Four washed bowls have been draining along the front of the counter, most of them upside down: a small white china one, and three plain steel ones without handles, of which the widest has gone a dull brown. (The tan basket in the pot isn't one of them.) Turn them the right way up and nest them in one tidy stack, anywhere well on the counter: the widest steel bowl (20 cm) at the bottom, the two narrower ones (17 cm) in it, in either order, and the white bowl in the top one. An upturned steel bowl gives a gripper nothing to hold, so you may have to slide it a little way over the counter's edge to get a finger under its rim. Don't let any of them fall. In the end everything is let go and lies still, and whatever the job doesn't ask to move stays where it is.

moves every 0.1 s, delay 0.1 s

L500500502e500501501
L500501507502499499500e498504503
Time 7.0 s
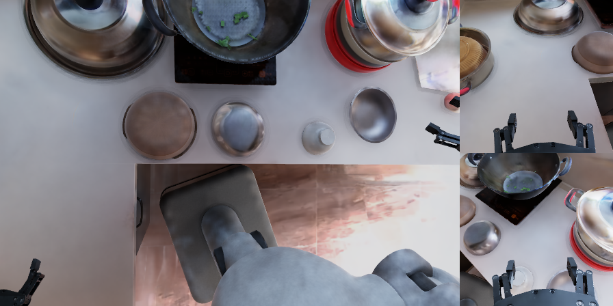C579 R625608272444557560573500568071e666616168 L426642202503557582600500496071e476630095

L501501515504499497500e497508505
L503501523506499496500e494512509
L504500530508499495500e493516512
L507500536509499493500e491519515
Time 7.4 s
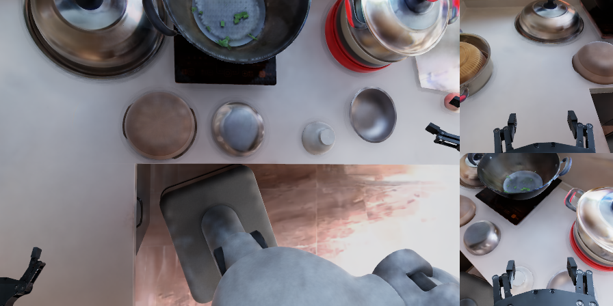C579 R625608272444557560573500568071e666616168 L427642210504550586600495498071e474634098

L510500541509499492500e489521519
L512499545509499492500e488522522
L516498549508499491500e486522525
L522497552507500491500e484522528
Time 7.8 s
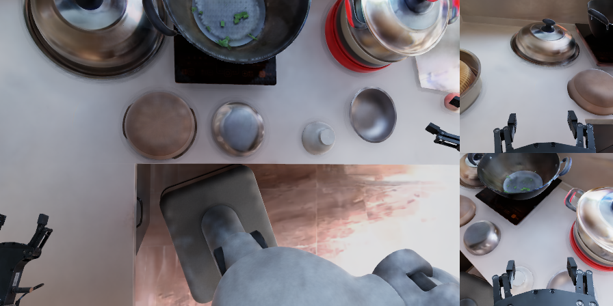C579 R625608272444557560573500568071e666616168 L431642227507539592599483500071e469642106

L528496554506502491500e483521532
L533496554505503491500e481519534
L537497553503503492500e481516536
L542498550500505493500e480513538
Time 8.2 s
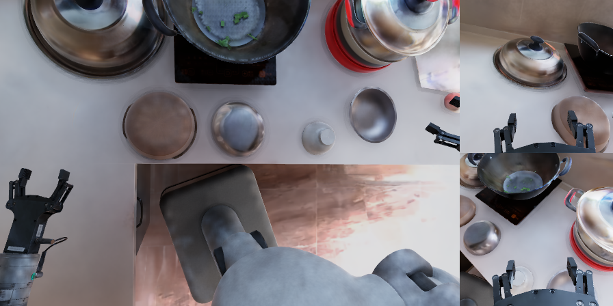C579 R625608272444557560573500568071e666616168 L441642246512533594596472498071e464649117

L547498546498506495500e479509540
L548500542496506498500e479506540
L550502536495507500500e479502539
L550503529494508503500e480499538
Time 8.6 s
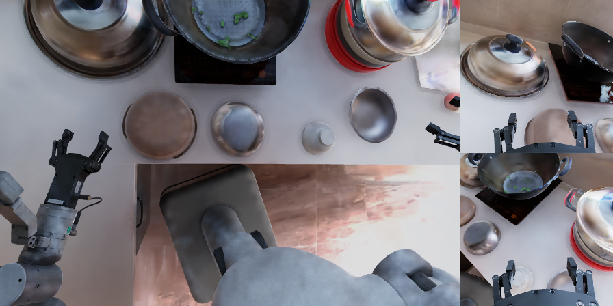C579 R625608272444557560573500568071e666616168 L460643264520536591594465493071e456652133

L548506523493507505500e481496537
L544508517492507507500e482493536
L539510512492507510500e482491534
L532511508492506511500e484489531
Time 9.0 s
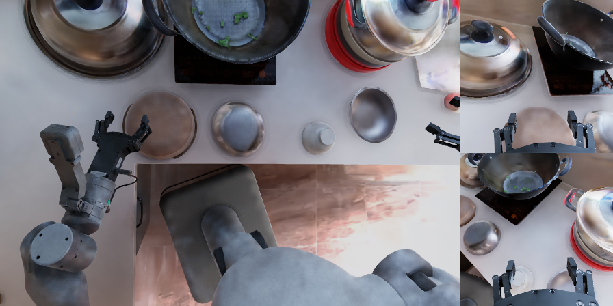C579 R625608272444557560573500568071e666616168 L478647272525548584595471489071e449650147

L526512503492505512500e485487528
L520512501493505512500e487487524
L515511499494505512500e488487520
L509510498495503512500e490487517
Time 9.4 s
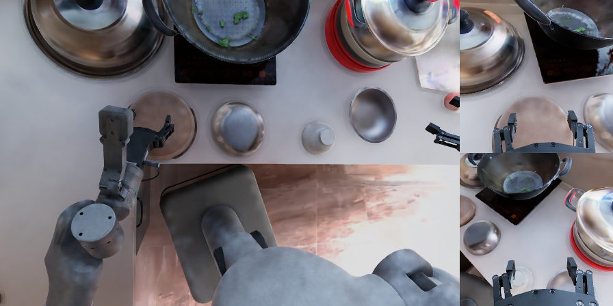C579 R625608272444557560573500568071e666616168 L487652273521561577598485484071e443646157

L505509498496502511500e492489514
L504507498497502509500e494491511
L502504498498502506500e495493508
L501502499499501504500e497495504
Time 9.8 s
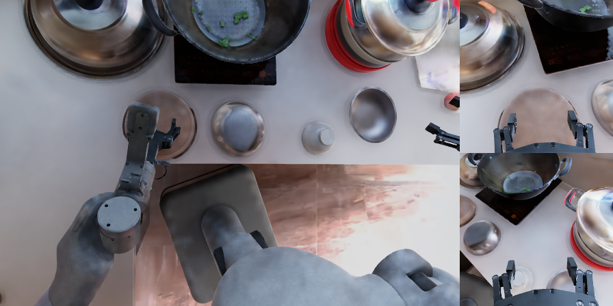C579 R625608272444557560573500568071e666616168 L489656272515567573598498482071e440642163

Le499498502
hold
hold
hold
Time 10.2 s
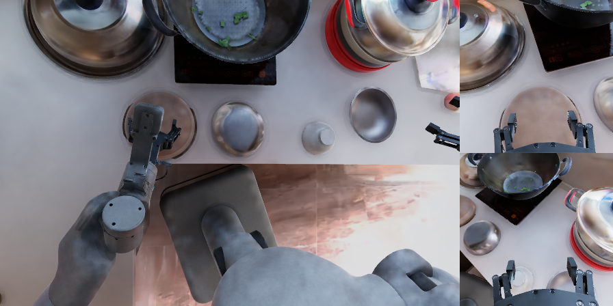C579 R625608272444557560573500568071e666616168 L489657272513568572598500482071e440642164

hold
L497503507500497499500e503503504
L489513526501490498500e513514515
L482527546501482497500e527525527
L485540552500478498500e538530535
L493545546498479499500e543528535
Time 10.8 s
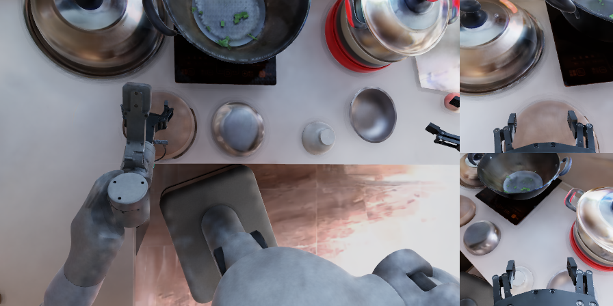C579 R625608272444557560573500568071e666616168 L482666287497566575600499505071e449648172

L503542533497483500500e540522530
L505528520498489501500e528513519
L505512508499496500500e512505508
L501503502
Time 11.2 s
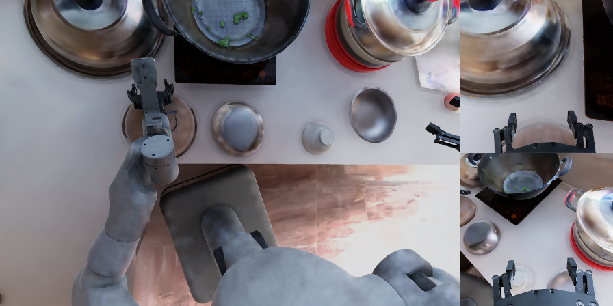C579 R625608272444557560573500568071e666616168 L484677296485568571598500521071e460655181

hold
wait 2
L499505496
L500510493
L501511492
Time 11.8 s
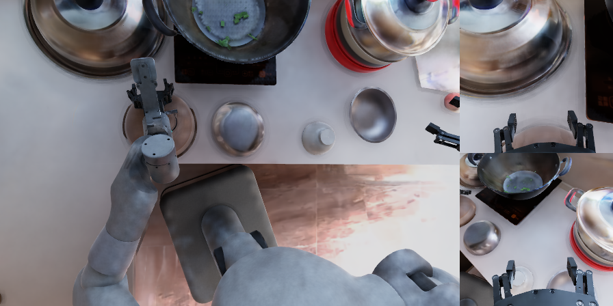C579 R625608272444557560573500568071e666616168 L483678296484568571598500522071e461655181

L503508490
L504504487
L503504488
L503503488
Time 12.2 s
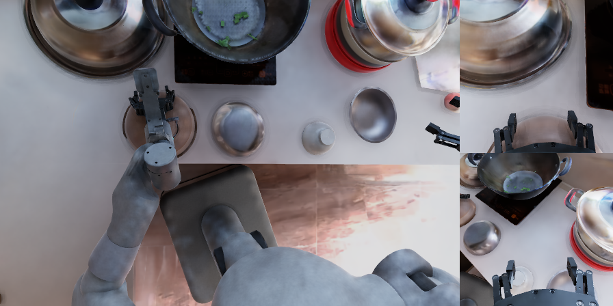C579 R625608272444557560573500568071e666616168 L485680292485568571598500521071e460657177

L503501486
L503501488
L503502488
L503502486
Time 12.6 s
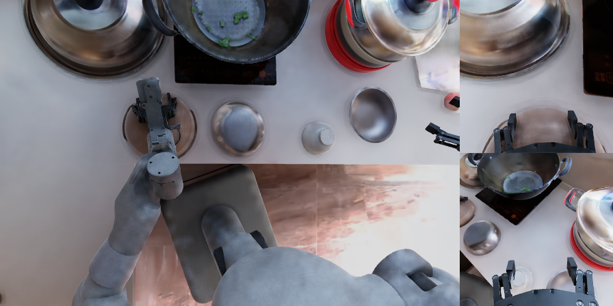C579 R625608272444557560573500568071e666616168 L486680288484568572598500521071e460657174

L503502487
L503502487
L503502485e505506487
L503502487e506506488
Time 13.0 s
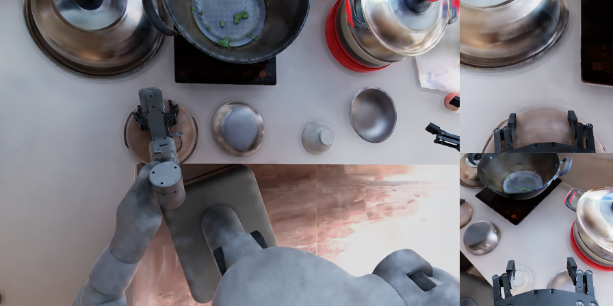C579 R625608272444557560573500568071e666616168 L486680283484568572598500522071e459658170

L504502487
L504502486
L503502488
L501496494505502501500
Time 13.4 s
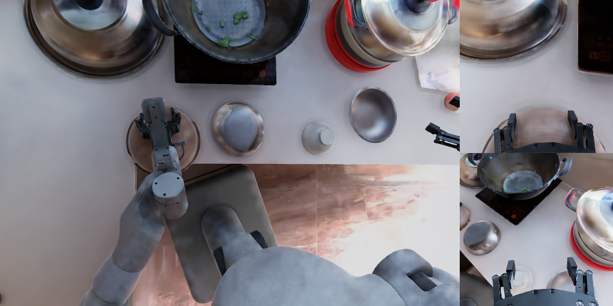C579 R625608272444557560573500568071e666616168 L488680278484568572598500521071e460659165

L500489499510504501500
L500487499511506501500
L500487499511506501500e486491480
L500487499511505501500e488491480
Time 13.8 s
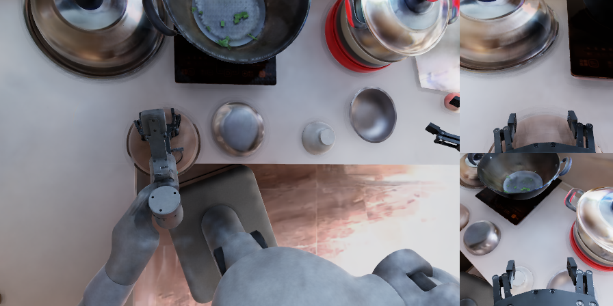C579 R625608272444557560573500568071e666616168 L488675278488557581599498515071e455656159

L500488498511505501500
L500491493509506499500
L500495487506506497500
L498495486506505496500
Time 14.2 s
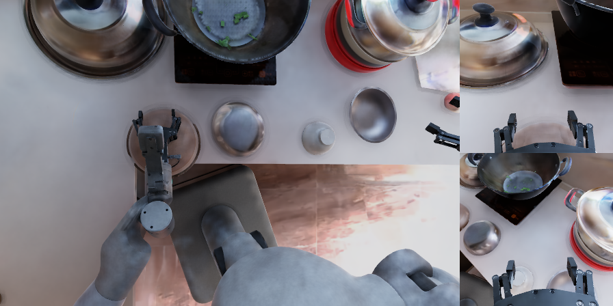C579 R625608272444557560573500568071e666616168 L488670277496544590600495507071e449652151

L498497491504503498500
L498501489502502498500
L499499487502503495500
L498500484501504495500
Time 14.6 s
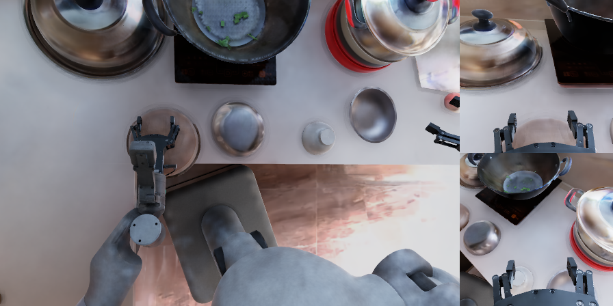C579 R625608272444557560573500568071e666616168 L488669273502539592599490502071e445647144

L498500488501503497500
L499501488501502497500
L500500486501503495500
L499500484501504495500
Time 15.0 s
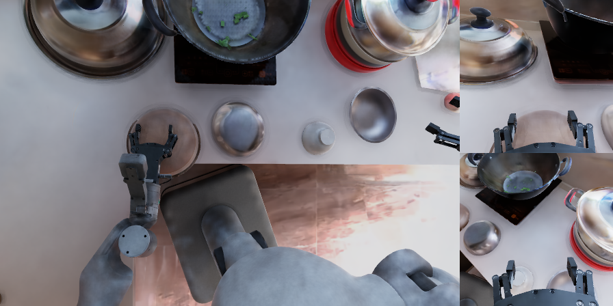C579 R625608272444557560573500568071e666616168 L487668268509537593599484497071e442640138

L498501489501503497500
L499501489501503497500
L499500486502503495500
L498501484502503495500
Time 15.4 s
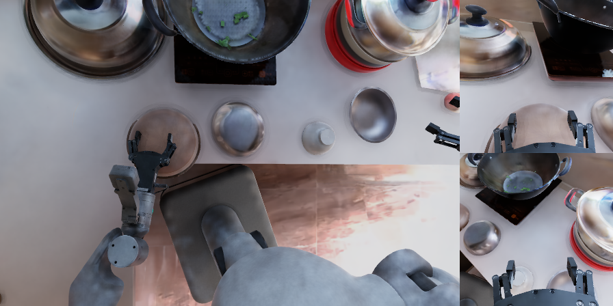C579 R625608272444557560573500568071e666616168 L487667263515533593597478492071e439633133

L499502488500503497500
L499501488500503497500
L500499487502503495500
L499501484502504495500
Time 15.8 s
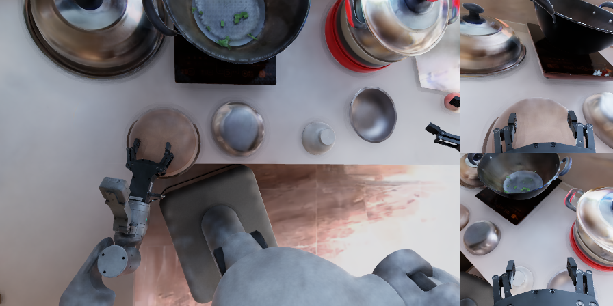C579 R625608272444557560573500568071e666616168 L487667258521530593595472487071e436626129

L499502488501503497500
L498503488500502497500
L499500486501503495500
L498501484501504496500
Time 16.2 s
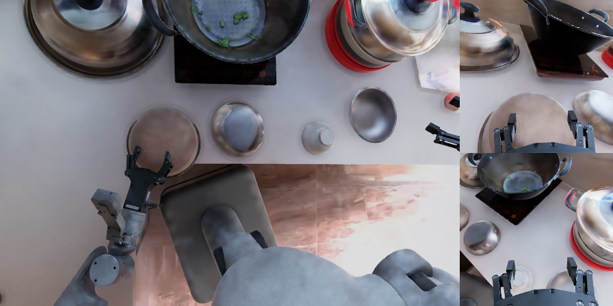C579 R625608272444557560573500568071e666616168 L487666253527526593592466482071e434618128

L498502489501503497500
L499503489501502497500
L499501486501503495500
L500502484501503494500
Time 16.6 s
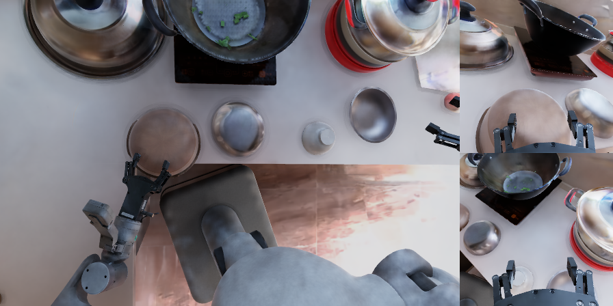C579 R625608272444557560573500568071e666616168 L486666248533521592589461477071e432612128

L499503488501502497500
L501505488501501496500
L502504486501500493500
L503505484501500492500
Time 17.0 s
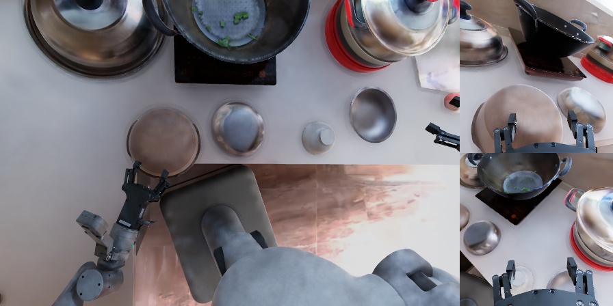C579 R625608272444557560573500568071e666616168 L486666243536516592586456474071e432608128

L502504489500501495500
L503506490500499494500
L506506489502496491500
L508509487501495489500
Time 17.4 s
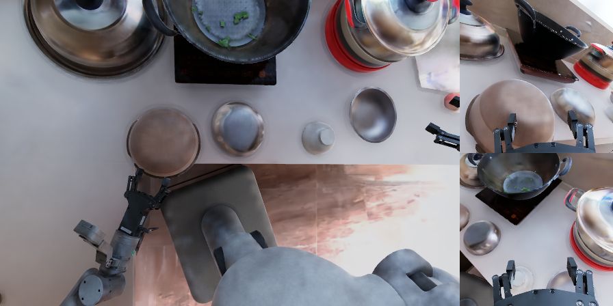C579 R625608272444557560573500568071e666616168 L487667239536511592581448474071e432608127

L506507490500497493500
L505506491501497493500
L506506490502496491500
L507509488501495490500
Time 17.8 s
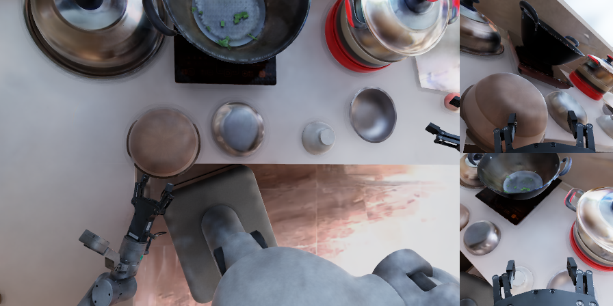C579 R625608272444557560573500568071e666616168 L489669235532505594576439477071e435614124

L505506491500497493500
L506506491501497492500
L507506489502496491500
L508509488501495490500
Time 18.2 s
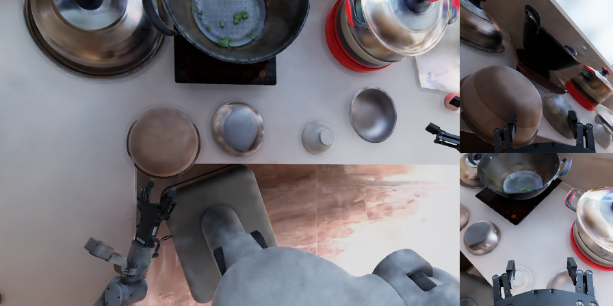C579 R625608272444557560573500568071e666616168 L492671231528499596569431479071e439620121

L505506491500496493500
L505507492500496492500
L506508491501495489500
L507510490501494489500
